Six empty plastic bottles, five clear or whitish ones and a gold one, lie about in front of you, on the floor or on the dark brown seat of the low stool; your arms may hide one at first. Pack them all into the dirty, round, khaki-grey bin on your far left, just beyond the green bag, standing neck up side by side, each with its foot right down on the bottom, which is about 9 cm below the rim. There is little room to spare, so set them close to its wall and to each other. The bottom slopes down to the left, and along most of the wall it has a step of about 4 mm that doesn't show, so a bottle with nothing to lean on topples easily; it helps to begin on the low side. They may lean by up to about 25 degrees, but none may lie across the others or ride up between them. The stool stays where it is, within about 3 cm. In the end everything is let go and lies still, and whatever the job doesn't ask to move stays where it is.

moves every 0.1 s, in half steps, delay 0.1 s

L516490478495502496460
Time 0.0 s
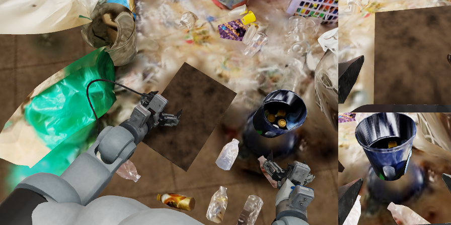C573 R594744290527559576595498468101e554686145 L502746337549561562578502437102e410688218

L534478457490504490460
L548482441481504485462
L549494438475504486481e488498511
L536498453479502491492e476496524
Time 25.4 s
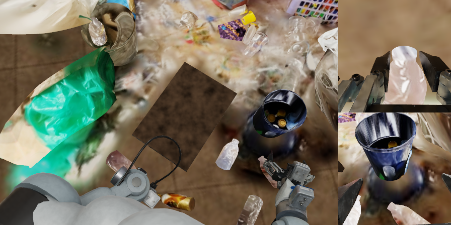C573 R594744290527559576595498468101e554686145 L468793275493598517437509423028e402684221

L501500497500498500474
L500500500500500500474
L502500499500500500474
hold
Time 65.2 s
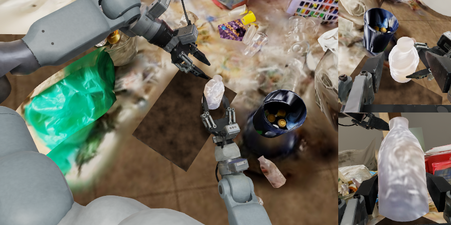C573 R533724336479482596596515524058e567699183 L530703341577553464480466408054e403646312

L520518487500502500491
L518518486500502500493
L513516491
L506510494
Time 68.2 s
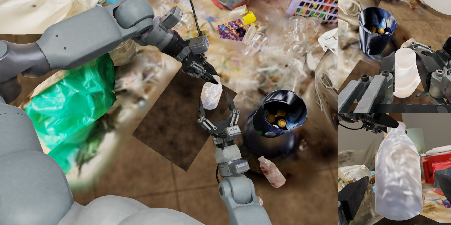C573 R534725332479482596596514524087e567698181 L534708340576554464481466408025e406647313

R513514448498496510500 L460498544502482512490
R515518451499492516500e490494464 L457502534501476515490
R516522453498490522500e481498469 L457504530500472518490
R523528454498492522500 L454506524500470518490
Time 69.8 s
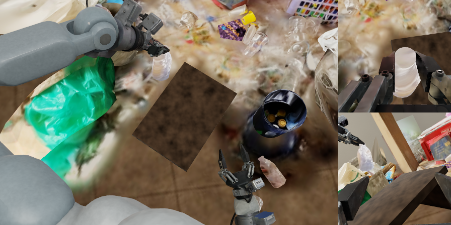C573 R549745294478487597586545526087e559692157 L495712368547582533574483435025e383630299

R518526457478510493500 L453504523507466505490e493484495
R520524457475510491500 L455504522507466505490
R516526458472508490500 L455506522509464504490
R514522458472508490500 L456506523511464503490
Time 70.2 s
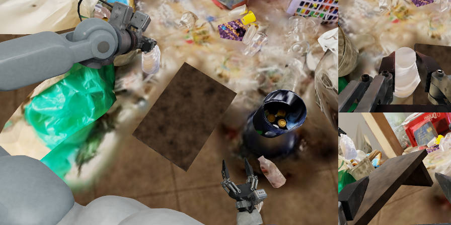C573 R554752286485507599589543511087e556686146 L485713375534580550589490456025e382628298

R514522458472510490500e484462448 L453508523511466503490
R514522458469510489500e483462450 L454508520510466502490
R516522458469510489500 L457508518510466502490
R515518460469508489500 L458510520512468501490
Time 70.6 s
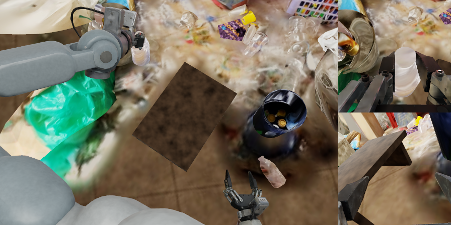C573 R557758277493529595593537495087e554679136 L475713381517575563598494480025e382630298

R515522460468510492500 L457510521512468498490
R515520460468510492500 L453510523512466498490
R517520459468510492500 L454510524515466499490
R517520459471510493500 L454510524515470499490
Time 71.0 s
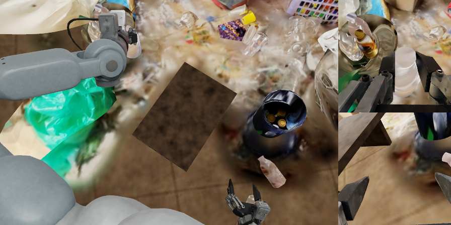C573 R561764268503552586593529479087e554673130 L465713387501567574600494504025e384633299

R517520459472510494500 L453512523514474497490
R519522458470510495500 L451510526511480499490
R521520459473510496500 L451512524504488500490
R520516460476510497500 L449508527503492501490
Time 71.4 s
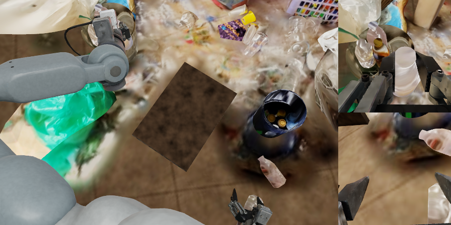C573 R566770259511568572592520467087e552670127 L456714392492561579598491517025e384635299

R519518456477512499500 L445506529503494501490
R517514459480512501500 L451506528
R515512465485510501500 L458506523
R515508472487508500500 L467506520
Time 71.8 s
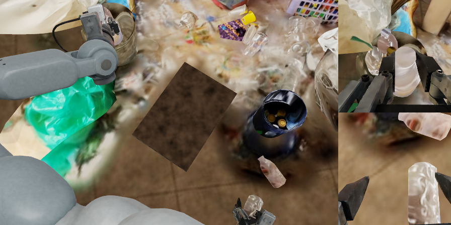C573 R570774250516578561590514458087e550669126 L447715397490560579598491519025e382632297

R508504485494504501500 L481504510
R506500490496504500500 L484504508
R506504486494504501500 L485504510
R505504484494504501500 L481504510
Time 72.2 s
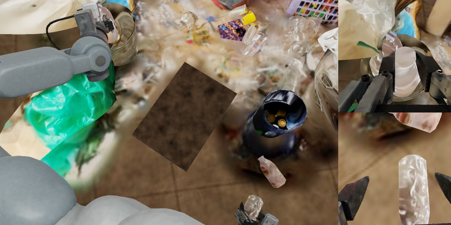C573 R571775247517581556588512455087e549669126 L444716399490560579598491519025e381631296

R506502486496504500500 L484504508
R504502486496504500500 L486504508e496506493
R505502488496504500500 L486504508e496506493
R505502488496504500500 L486504508
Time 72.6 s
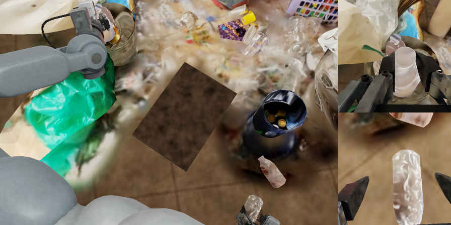C573 R573775244519583553587510452087e548668126 L441716401490560579598491520025e381631296

R502502492e509498500 L491504505
Re511498499 L495502503
hold
hold
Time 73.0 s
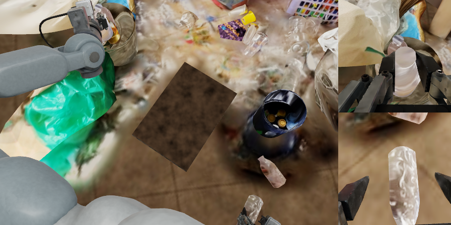C573 R573776243519583552587510451087e549668125 L440716401490560579598491520025e381632295

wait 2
L506528494
L510558490
L513580486
L507582487
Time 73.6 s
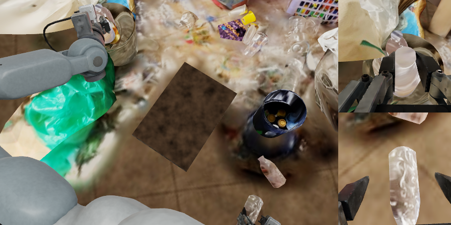C573 R573776243519583552587510451087e549668126 L441725400490560579598491519025e382635296

L502556492
R501522506e516512509 L501554493
R504546512e517524523 L502556499
R504538503 L500546496
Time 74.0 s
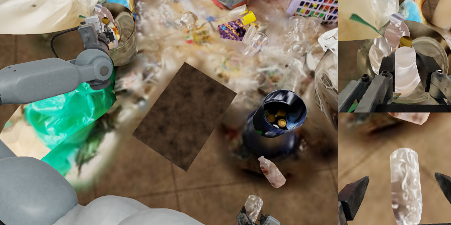C573 R573779245520583552587510451087e550670127 L442736400490560579598491519025e385641297

R503538501 L494534497
R502540508 L494530501
R504540507 L496534497
R505532504 L490526498
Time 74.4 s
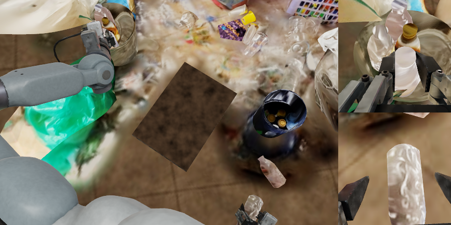C573 R574786246519583552586511451087e551674131 L441742400490560579598491520025e387644298

R504528503 L489518501
R504524503 L488516499
R501520502 L492514498e498510492
R501518502 L492514498e498510492
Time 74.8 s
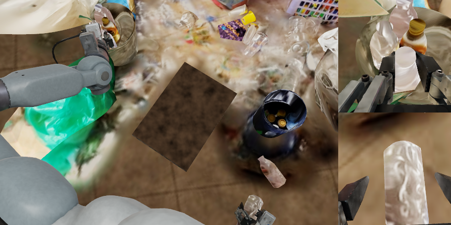C573 R574790247519583552586511451087e551677133 L439744400490560579598491520025e387646297

R501516502 L493512499
R503516501 L493512499
R501516502 L496512500
R500510500500500500460 L499508498499500498517
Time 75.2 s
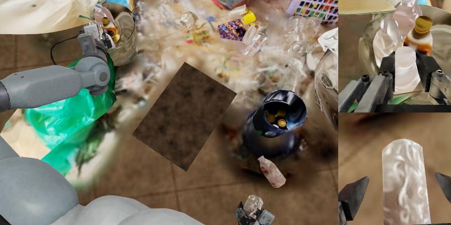C573 R575793248519583552586511451087e551678135 L437746401490560579598491520025e387646297

R499504498500500500460 L501506497499500498517
R501502497500498500460 L501502497500500500515
R501502497499498498460 L502500499500500500505
R503502496497500499460
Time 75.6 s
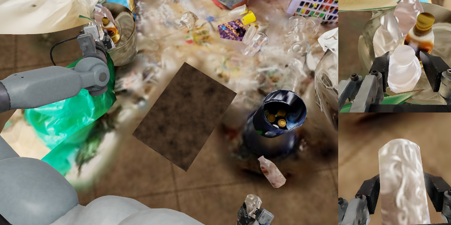C573 R574793248519583552587511451055e551678135 L437746400490561579598491520041e387647297

R503502496497500499460
R501502497500500500460
hold
hold
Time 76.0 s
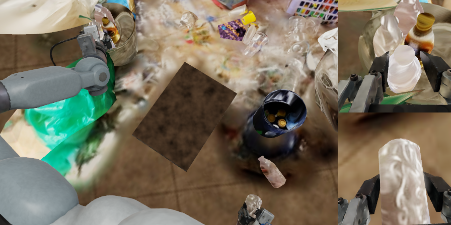C573 R575793248519583552586511451055e551678135 L437746400490561579598491520041e386646296

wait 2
R487478509505498504490 L503478476
R475456520508496507490 L508456451
R461446534517502518490 L525462444501506497500
R454448540521510527490 L542482446502514495500
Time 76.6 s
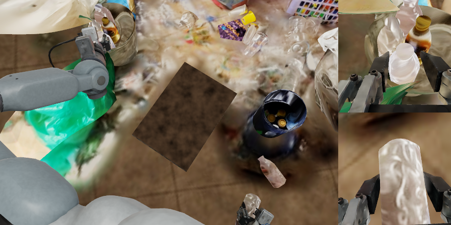C573 R570788251514582556586519452055e550677133 L439740394491560580598490519041e384642295

R456456537521514532490 L541496449502516495514
R457458539520514533490 L536496449502516495514
R463460538518512534490 L540498452506520494510
R463460538516512535490 L540500452509522495500
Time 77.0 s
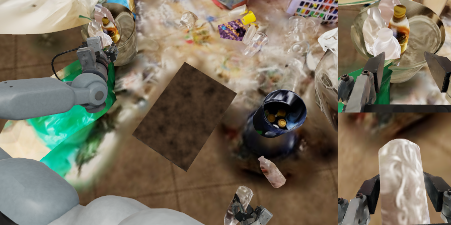C573 R561780258501575566574544449055e547676132 L448738385503557582599485506054e381639293

R470464537516510535490 L538506448507522496500
R471464538516510535490 L539504450507522496500
R479468536513510534490 L538502453509524495500
R479468538514510535490 L538504453509524495500
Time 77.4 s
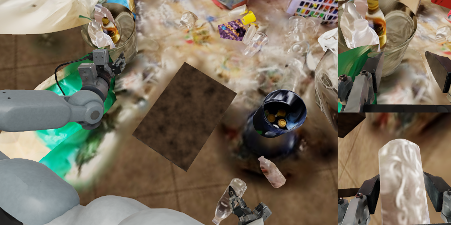C573 R554774264488567573557565450055e545677133 L457738376519551584598482489054e380638291

R482470539516510535490 L534504453507522496500e491504482
R484472538516508535490 L537502451507522496500e490506481
R486472537514508535490e529514516 L539498454509522495500
R489472540514508535490e536514517 L542500455509524495500
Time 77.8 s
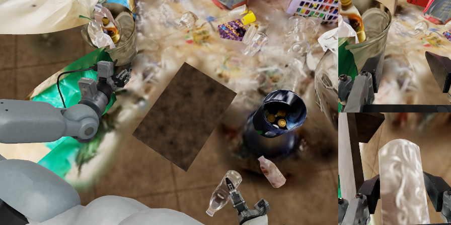C573 R550768271477554581534582454055e545680136 L465737367534544583594480472054e378638289

R487474539513508534490 L539500454507526496500
R485474540513508536490 L536504453508526498500
R489474542513508536490e529518525 L536500456509526500500
R496474543513510534490e543516525 L535500454509526500500e493510483
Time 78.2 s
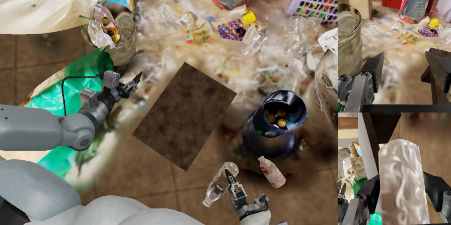C573 R547763278469540586509592461055e549683140 L473736358550538578586481454054e378639288

R493476542512508535490 L537498455512528501500e492512481
R489474542511508537490 L537498458512526501500
R494472548510510536490e519520531 L536494461513528502500
R495472550510512536490e528516531 L539492459513528502500
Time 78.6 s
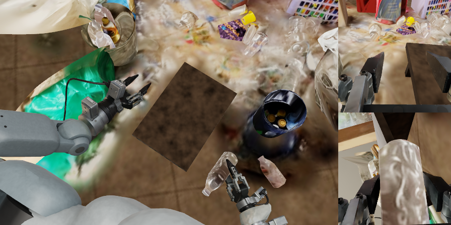C573 R546758286467525591483593468055e553687146 L482734349565532569575486435054e377640286

R494472553506510533490 L537494458515528503500
R492472554502510533490 L538492457515530503500
R497466558498512530490e510514524 L537490460515532503500
R501466558494512528490e523508522 L537488462518530504500e495508487
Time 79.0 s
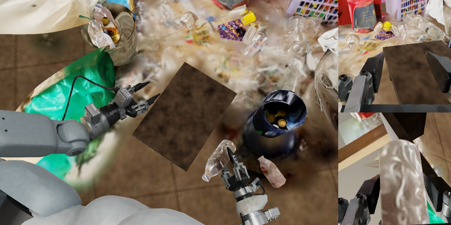C573 R545753296470517594459586471055e554690151 L491732340579526556559495419054e377641285

R497466558490508524490 L535486463519530506500e494510485
R495464559488508520490 L537486462519530506500
R499460562484508517490e509510522 L536480465522530504500
R502460563480506517490e517510527 L538480464522530504500
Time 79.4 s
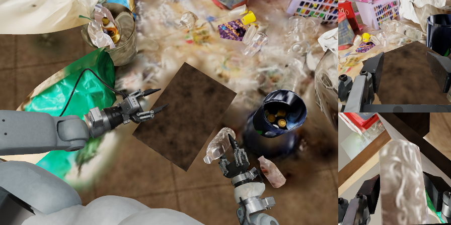C573 R545750305473522594446577466055e556692155 L497729332588523543542508410054e377642284

R498458560475500513490 L539476468522528504500
R498458560472498511490 L539472470522528504500
R500456556476498506490 L543462466515522499500
R499460550481496503490 L544456468509514495500
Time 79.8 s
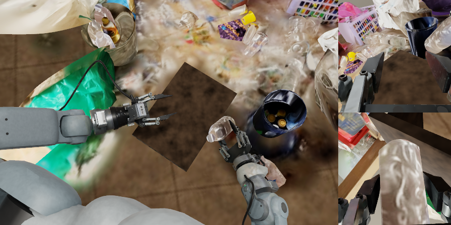C573 R545745317470541586440562450055e560695163 L506724324595519526522524405054e377642285

R498470539483494502490 L539460468505512493500e499510489
R498474530488496502490 L530468475503508494500e498512488
R496478527491496500490 L525478482502506495500
R492482523493494499490 L523480483500506496500
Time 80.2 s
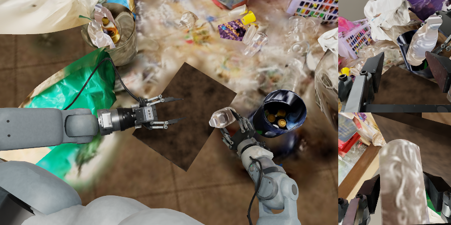C573 R545743322468551580441556441055e563697171 L513717319597514521517525405054e377643284

R493482522492494498490 L520482487500504496500
R493484517495496498490 L518484491
R493484517497496499490 L515488490501502497500
R495490512495496498490 L514488492
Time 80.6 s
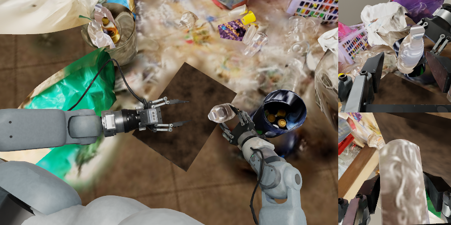C573 R544741325466555576444553436055e566698177 L516715316597512519515525404054e378645284

R498490513 L512490493500502496500
R496490514496498497490 L512488493e501514488
R495492512496498497490 L511490494501502497500e499514489
R497490511 L505494497
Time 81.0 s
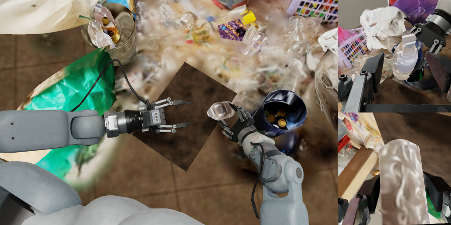C573 R544740327465558574446552434055e567698180 L518712315598510518515525404054e378646283

R498494505
R499496503
R499496503
R499496503
R499496503
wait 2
L523504501502502499500
L542508503505502497500
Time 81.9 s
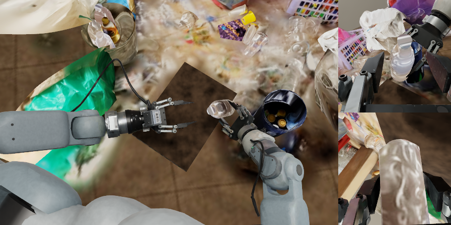C573 R544739327465558574446552434055e567698181 L520713314598510517514525404054e379649282

L540504506505500497500
L530506509504500498489
L527504508502500499489
L524504507502500499492
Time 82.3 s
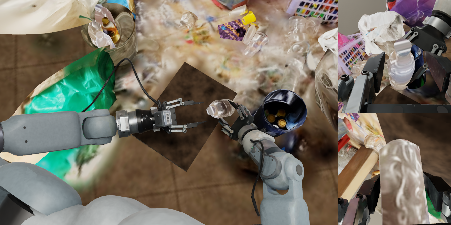C573 R544739327465558574446552434055e567698181 L528713316598507517514527405046e382656281

L520504503
L510504502e506518490
L509504500e505516488
L512502505
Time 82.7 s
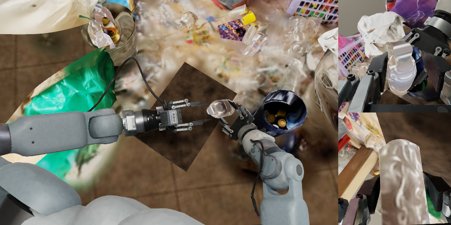C573 R544739327465558574446552434055e567698181 L531714316598507516514528405044e384660280

L514502504
L514500506
L511502503
L505502502503500501460
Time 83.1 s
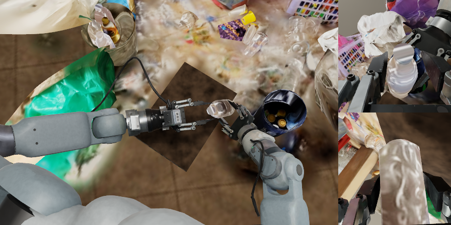C573 R544739327465558574446552434055e567698181 L533714316598507516514528405044e385662280

L501502502501500502460
L499500503500500500468
L500502500500500500478
L500502500500500500478
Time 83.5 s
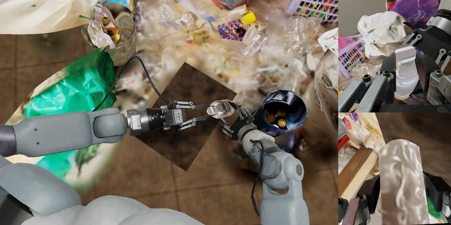C573 R544739327465558574446552434055e567698181 L533714317598507516514529405023e385662280

L500502500500500500478
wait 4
R500500500498498501530
R500500500498498501530
R500500500500500500527
R498504496500500500510
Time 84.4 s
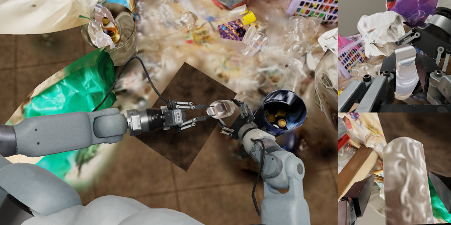C573 R544739328465558574447552433082e568698181 L533714316598507516514529405023e385662280

R498504496
hold
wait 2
R509486479 L484486513502498499490
R517470459 L468474526503496501490
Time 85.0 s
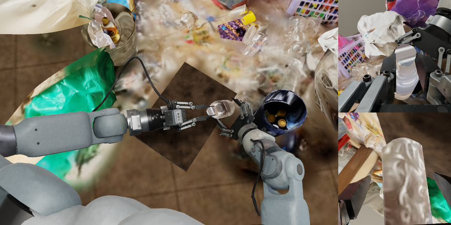C573 R544739326465558573447552433083e568698180 L533714317598507516514529405023e384661280

R530464463499506494500 L462470539502490499490
R534466475498512488500 L466470538499488498490
R538468487497514481500e492498484 L470474537496486497490
R540470490498516479500e491500491 L469474544498482496490
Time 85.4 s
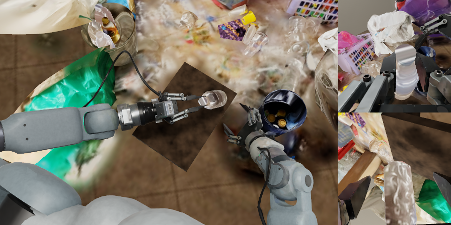C573 R551733320474563573447554435084e570696175 L525708325597506525522528407023e381655280

R546464496499518478500 L472478545496480497490e486486487
R546462498499518476500 L470482545495480498490
R554458499497516477500 L470484545494480497490
R556452500499512478500 L472488545494482497490
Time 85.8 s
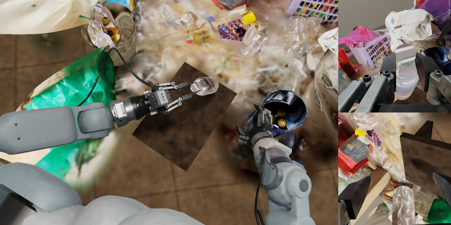C573 R561727319494567574448561440084e570696174 L520704334592505538536524410023e378652279

R546462501501508484500 L481494528496488497490
R545464499501506484500e495504507 L480494531497488499490
R557460497502506478500e491504505 L476496535496484500490
R547462500502504483500 L478494532497486499490
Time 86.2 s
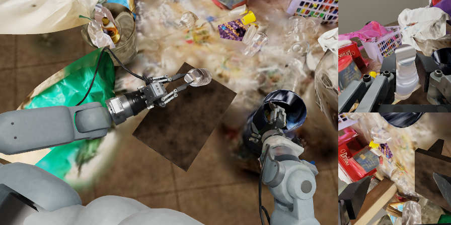C573 R572720318507567574454568443084e573695176 L515703341588506547545521413023e377650279

R547466495502504483500 L479494529495486498490e496500488
R561460495507504478500e499498489 L473496539495482498490e495500487
R546468496508504485500e485502490 L480494531497488499490
R536474492507504487500 L478496532496488500490
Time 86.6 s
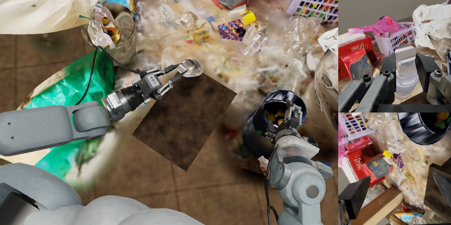C573 R582714317516564575461574446084e574695175 L511703347583507555554518418023e377649277

R544468493508502485500 L471496543495482498490
R533476494505500488500 L466494547495480498490
R514490497e486504496 L467496545493480499490
R502498499e478508501 L466496547494480501490
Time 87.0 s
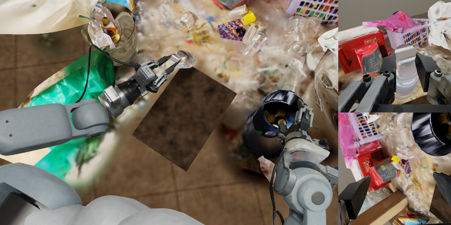C573 R587710316521560577466578448084e573694172 L505703356575509566564514425023e376649277

L466494547494480501490
R504498500 L464494548493480499490e498504492
R504498500 L465494546493480499490e498506492
R503498501 L464496547493480499490
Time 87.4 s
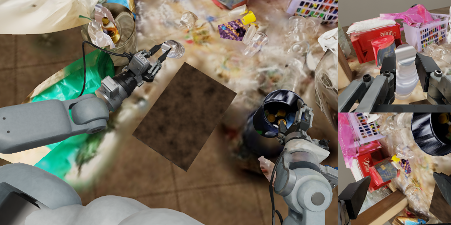C573 R587710316521560577466578448084e572695173 L497702366564513575575510434023e376648277

L465496546493482499490
L466494547494480501490
L465494550494480501490
L468492546493482499490
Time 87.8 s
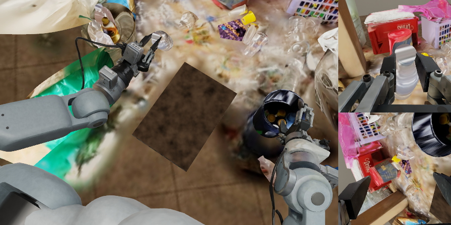C573 R587710316521560577466579448084e571695173 L490702375553518582583507445023e376649277

L464494548493482499490
Re487504500 L463494549491480500490
Re487504500 L463494549491480500490
L466492547493480499490
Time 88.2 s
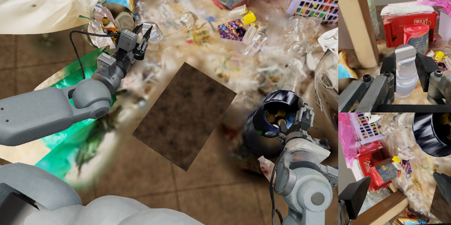C573 R587710316521560577466579448084e570695173 L483702384542524587590504456023e377651278

L464494548490480498490e511522499
L463496549490480498490
L459492551490480498490
L461496550488480499490
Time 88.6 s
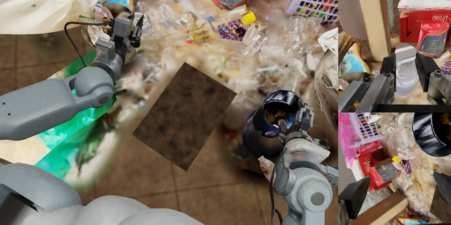C573 R587710316521560577466579448084e570696173 L476703393530532590595500469023e380654279

L463494549490480498490
L463494549489480497490
L460496548487480498490
L459492551487480498490
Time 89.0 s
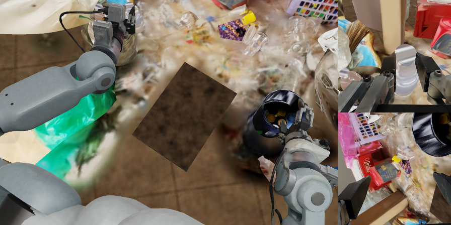C573 R587710316521560577466579448084e570696173 L468703402518540590598497482023e383658281

L461494550486478496490
L461496550486478496490e533534516
L461496550488478495490e537534519
L458498549488478495490
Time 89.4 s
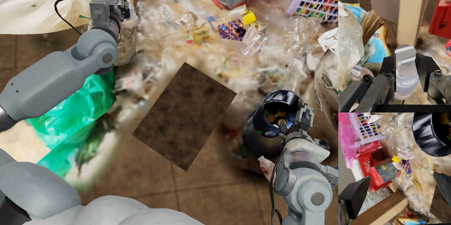C573 R587710316521560577466579448084e570696173 L461704411506549587600493497023e389663285

L458498549486478496490
L463500545488480495490
L468498537492484498490
L473502530495488498490
